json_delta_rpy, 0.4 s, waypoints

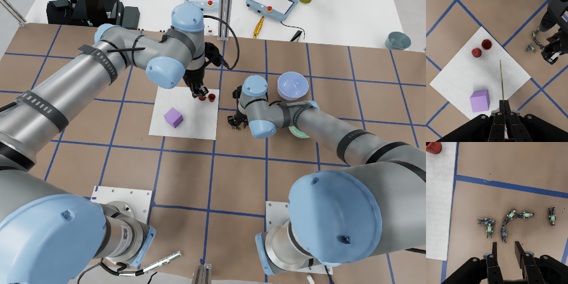R 448 -117 44, 0 0 -100, 19 -98 0, 30. L 474 84 237, -1 1 -100, -70 -71 0, 2. Camera 60 -9 883, 33 2 -94, 8 -100 1

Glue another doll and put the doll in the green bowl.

{"right": {"position": {"x": 9.5, "y": 3.4, "z": -28.6}, "rotation": {"roll": 0.0, "pitch": 0.1, "yaw": 0.5}, "grip": 0.22}, "left": {"position": {"x": 31.1, "y": -2.1, "z": -20.5}, "rotation": {"roll": 0.7, "pitch": 0.1, "yaw": 0.0}, "grip": 0.00}}
